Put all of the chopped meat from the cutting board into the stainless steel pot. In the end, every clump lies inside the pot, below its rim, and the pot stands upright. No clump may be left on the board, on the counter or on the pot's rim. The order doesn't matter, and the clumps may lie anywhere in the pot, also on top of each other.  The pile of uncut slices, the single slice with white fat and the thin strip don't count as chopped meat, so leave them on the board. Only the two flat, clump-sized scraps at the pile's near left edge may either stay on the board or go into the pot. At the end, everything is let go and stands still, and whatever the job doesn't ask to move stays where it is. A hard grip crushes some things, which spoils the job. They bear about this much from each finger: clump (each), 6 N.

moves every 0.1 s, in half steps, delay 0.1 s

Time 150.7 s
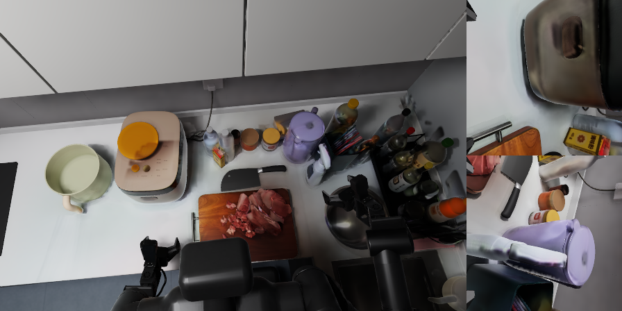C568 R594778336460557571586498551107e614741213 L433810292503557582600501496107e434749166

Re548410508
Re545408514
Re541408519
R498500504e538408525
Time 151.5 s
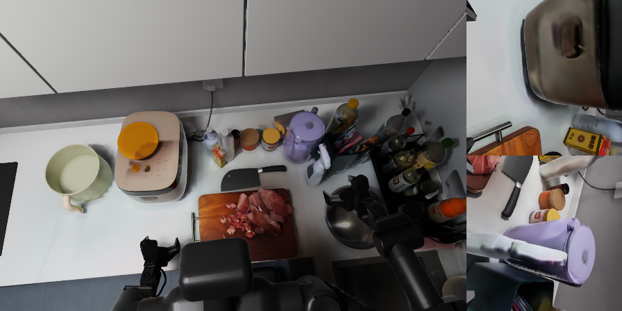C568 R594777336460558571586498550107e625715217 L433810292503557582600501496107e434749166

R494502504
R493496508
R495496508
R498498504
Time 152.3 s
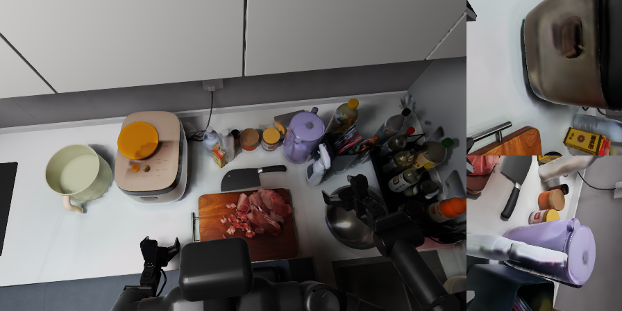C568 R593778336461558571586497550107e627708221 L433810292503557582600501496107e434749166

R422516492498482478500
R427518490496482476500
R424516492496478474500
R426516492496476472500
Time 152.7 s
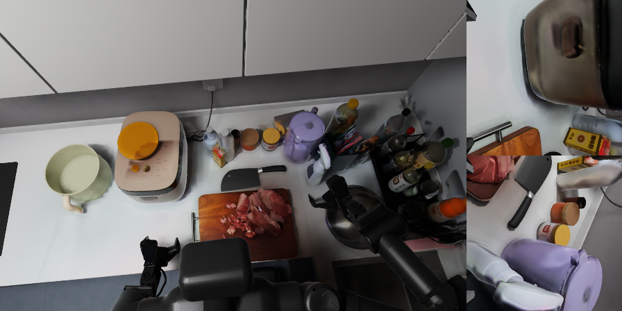C568 R580782335464566566579484559107e628707227 L433810292503557582600501496107e434749166

R426514492496474472500
R426514492494472473500
R428514492494472473460
R432512495496472474460
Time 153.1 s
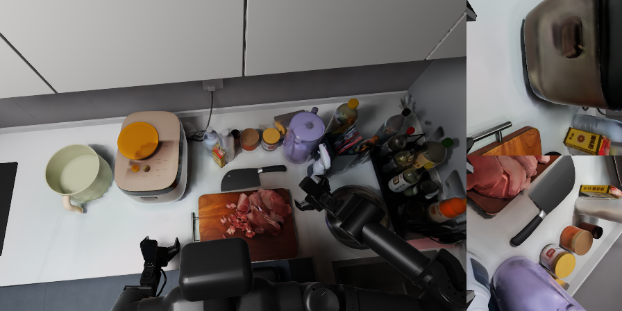C568 R567786333469576557562471573103e629706241 L433810292503557582600501496107e434749166

R432512495494470473460
R434512495494470475467
R434510495494468475480
R438512493494468475490
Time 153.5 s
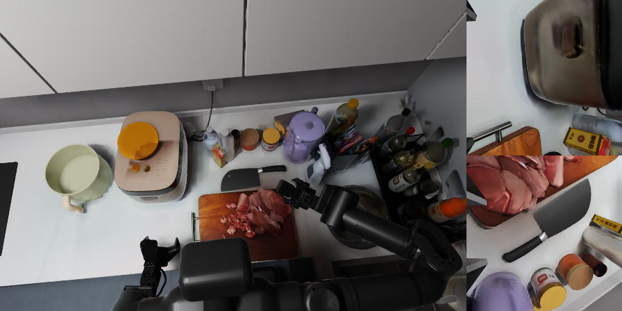C568 R555789332474584547540465585053e626705259 L433810292503557582600501496107e434749166

R436510493494468477500
R436512493492468479500
R438512495490468479500
R440514495492468479500
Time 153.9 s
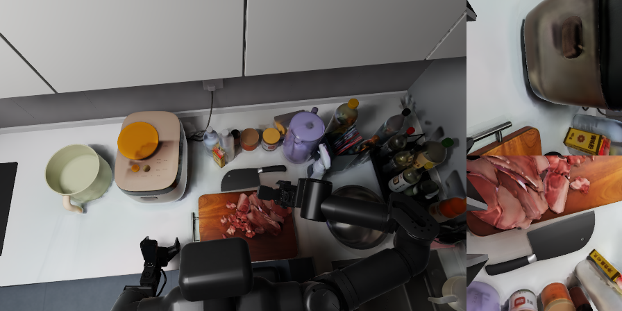C568 R543792330480591536514466593048e617704278 L433810292503557582600501496107e434749166

R438514495491468481500
R441518491487468481500
R440518493487466481500
R440520493489466483500
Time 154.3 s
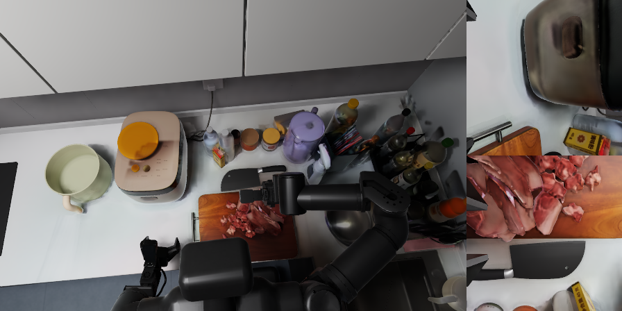C568 R531795329486596525487473595048e604702294 L433810292503557582600501496107e434749166

R440526493489466485500
R441530491487466485500
R442534491487468485500
R442536493487468485500
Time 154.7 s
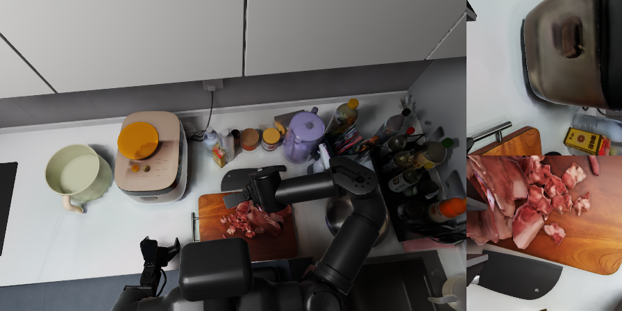C568 R519800328492599514462484591048e587699305 L433810292503557582600501496107e434749166

R444542492487470487500
R446546492487472489500
R471530492492484493500
R476528494494488498500
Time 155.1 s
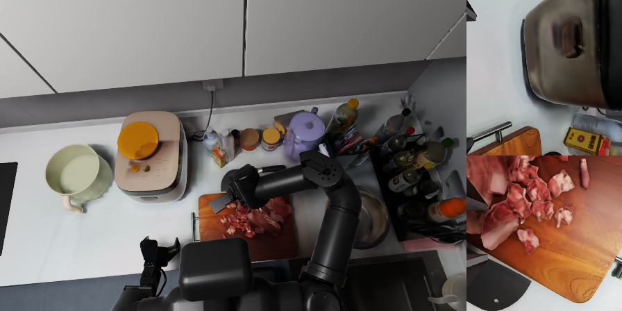C568 R508808327498600504443495582048e571700311 L433810292503557582600501496107e434749166

R472534496494488498500
R473536492494490496500
R485522491494494498500
R489520493
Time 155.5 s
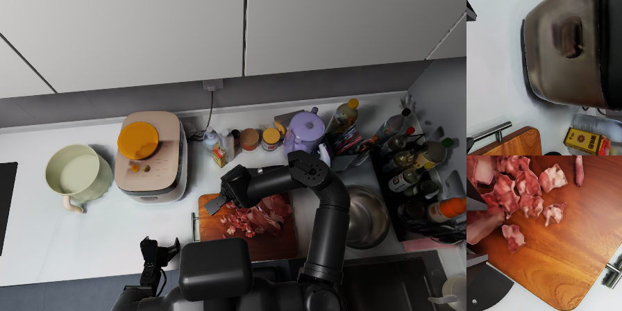C568 R503813326500600501437499578048e565703313 L433810292503557582600501496107e434749166

R488520497
R487520493
R488516495
R490514495
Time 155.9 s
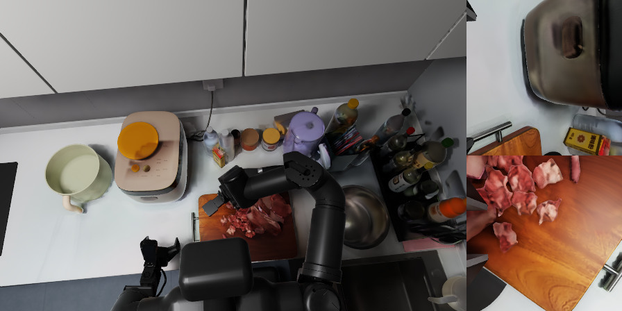C568 R501816326500600500437500578048e562706313 L433810292503557582600501496107e434749166

R490512495e498522498
R490510495e500522498
R492510493
R494510498
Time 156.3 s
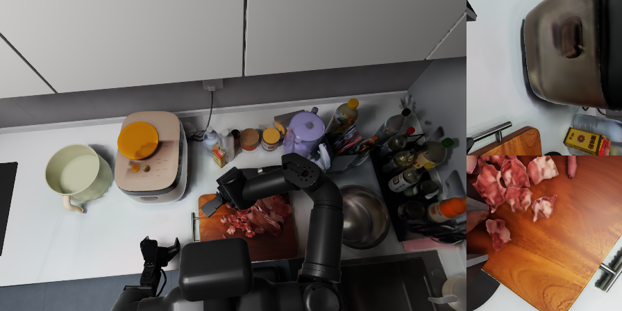C568 R499819326500600500437500577048e561708313 L433810292503557582600501496107e434749166

R494508496
R494504496
R496502496
hold
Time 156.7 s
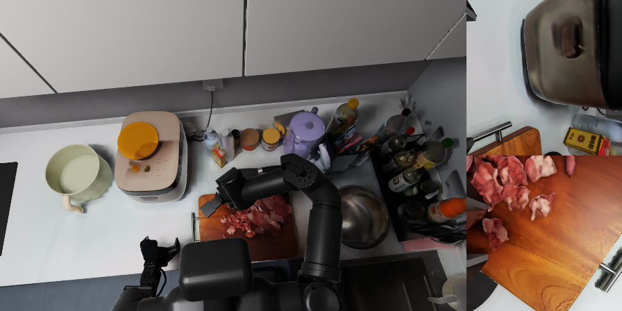C568 R499820326500600500437500578048e561710313 L433810292503557582600501496107e434749166

R498502498
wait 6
R500504500
R498508500
R498510498
R500510498
R500510500
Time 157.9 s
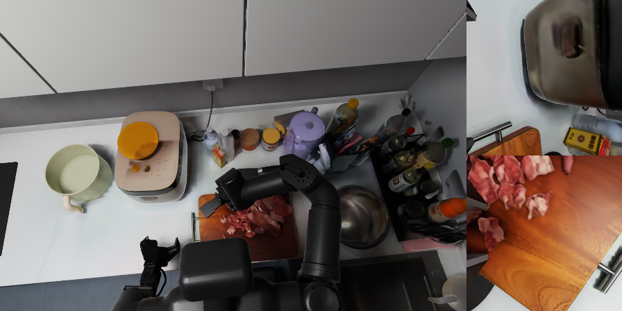C568 R498821325500600499437500578048e560711313 L433810292503557582600501496107e434749166

R502512500
R502512500e504520496
R502512500e506522496
R502512498
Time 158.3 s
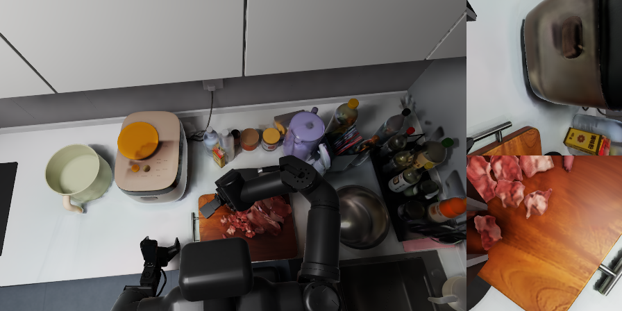C568 R498823326500600500436500577048e560713313 L433810292503557582600501496107e434749166

R502512500
R502510502
R500510500
R500512500
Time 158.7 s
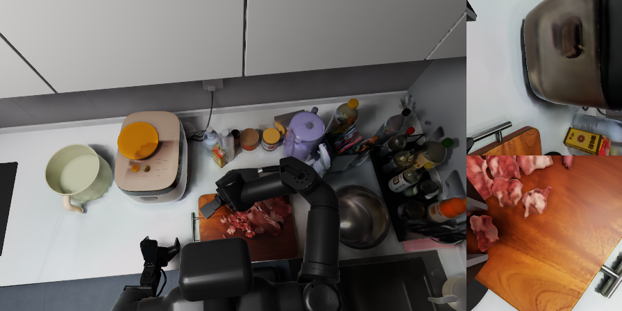C568 R498825326500600500437500578048e560715312 L433810292503557582600501496107e434749166

R502512500
R504512500e506520496
R502508500e508518495
R504508496
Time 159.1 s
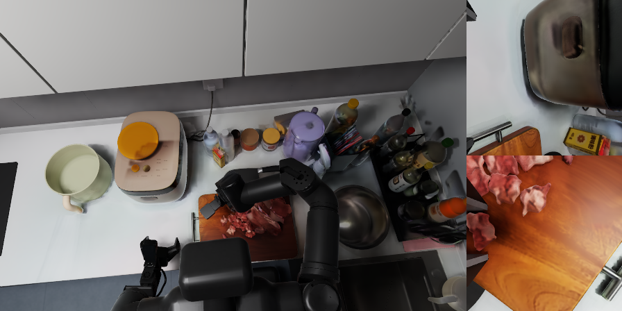C568 R497827326500600500436500577047e560718312 L433810292503557582600501496107e434749166

R504508500
R504510502
R502508502
hold
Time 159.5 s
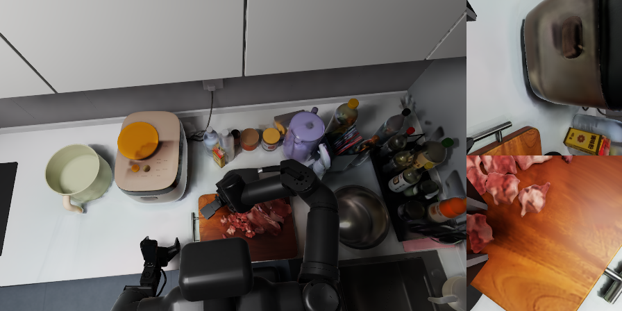C568 R498828325500600499437500578047e560719311 L433810292503557582600501496107e434749166

hold
hold
hold
R502500500500500500484
R502500500500500500483
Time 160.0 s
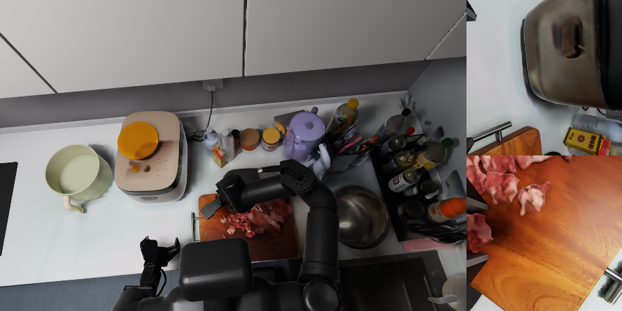C568 R497829325500600500437500578045e560719311 L433810292503557582600501496107e434749166

R502500500500500500489
hold
hold
hold
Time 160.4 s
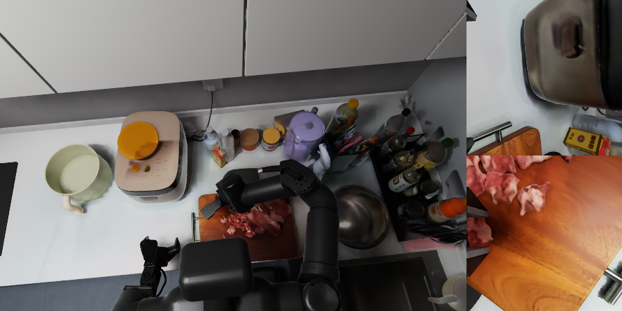C568 R498829325500600500437500578033e560719311 L433810292503557582600501496107e434749166

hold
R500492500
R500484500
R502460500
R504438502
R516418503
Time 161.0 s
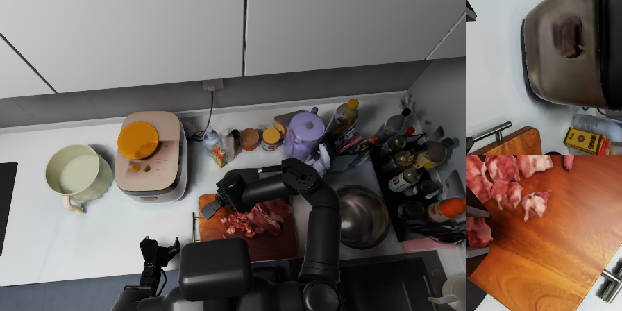C568 R498824325500600499437501577033e562716312 L433810292503557582600501496107e434749166

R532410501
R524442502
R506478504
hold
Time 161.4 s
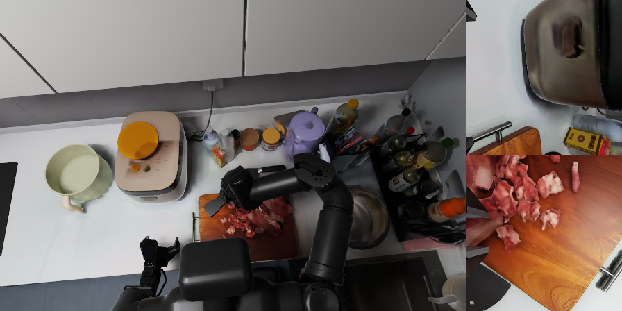C568 R503811325500600500437500577032e569706312 L433810292503557582600501496107e434749166

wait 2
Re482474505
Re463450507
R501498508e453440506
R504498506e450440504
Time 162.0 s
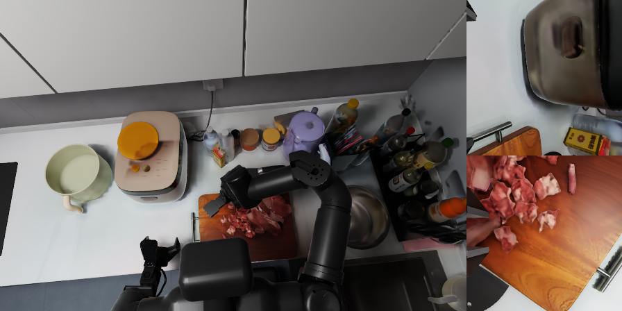C568 R502811324499600499437501578032e565701313 L433810292503557582600501496107e434749166

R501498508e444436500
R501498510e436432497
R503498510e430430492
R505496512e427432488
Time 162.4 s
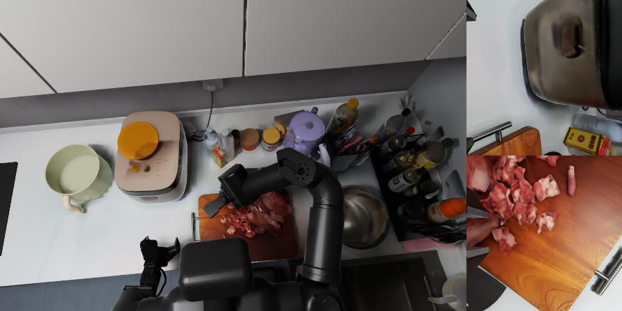C568 R502811323500600498436501577032e557692313 L433810292503557582600501496107e434749166

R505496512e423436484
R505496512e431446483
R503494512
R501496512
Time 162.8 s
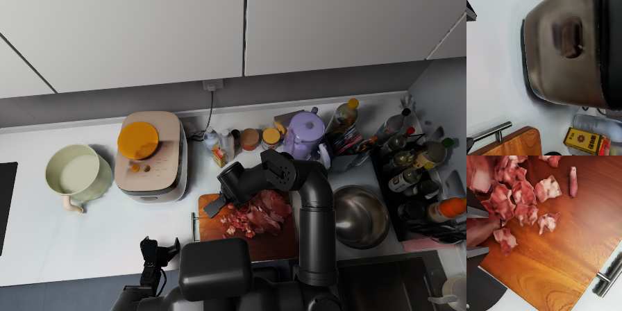C568 R503811324500600499436501577032e547684311 L433810292503557582600501496107e434749166

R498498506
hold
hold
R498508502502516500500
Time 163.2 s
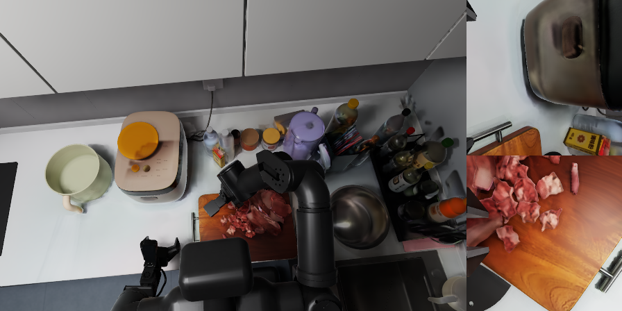C568 R503811325500600499437500577032e545683311 L433810292503557582600501496107e434749166

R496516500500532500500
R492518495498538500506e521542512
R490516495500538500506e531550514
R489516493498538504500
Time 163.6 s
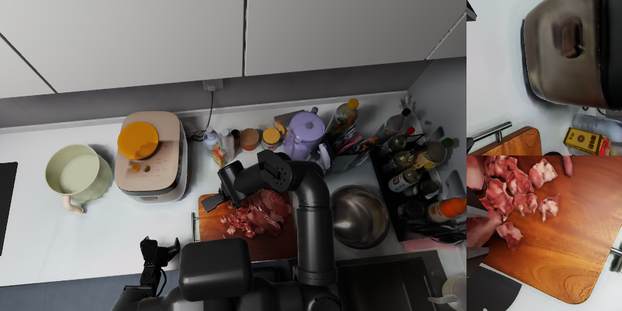C568 R503813326501600501455500590035e546687312 L433810292503557582600501496107e434749166

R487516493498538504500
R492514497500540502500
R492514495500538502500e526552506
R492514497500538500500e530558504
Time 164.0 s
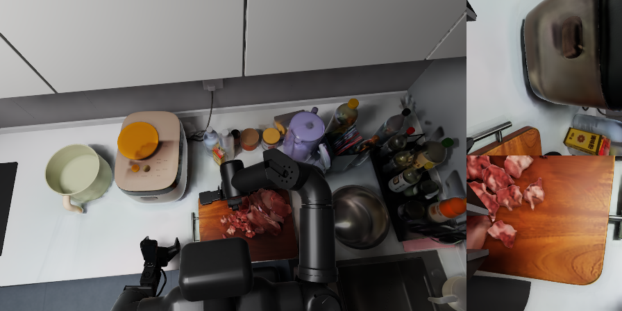C568 R502816325501600501482499598037e549695313 L433810292503557582600501496107e434749166

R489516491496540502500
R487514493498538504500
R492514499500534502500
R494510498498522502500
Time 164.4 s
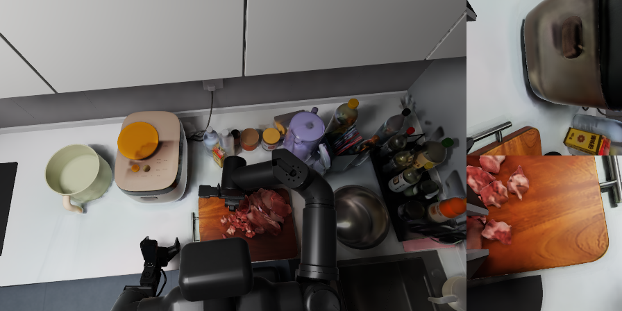C568 R501819325501600500510499600037e553704314 L433810292503557582600501496107e434749166

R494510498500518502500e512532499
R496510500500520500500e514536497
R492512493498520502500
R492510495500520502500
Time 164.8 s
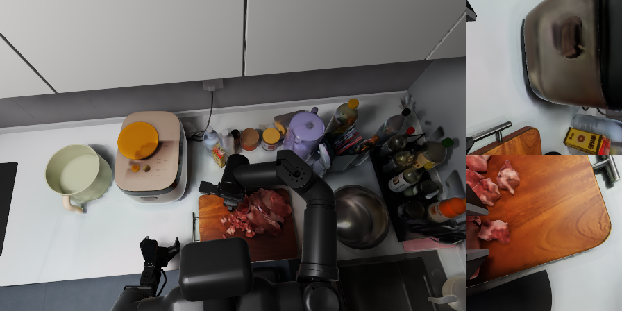C568 R501821325501600500524499597037e555709313 L433810292503557582600501496107e434749166

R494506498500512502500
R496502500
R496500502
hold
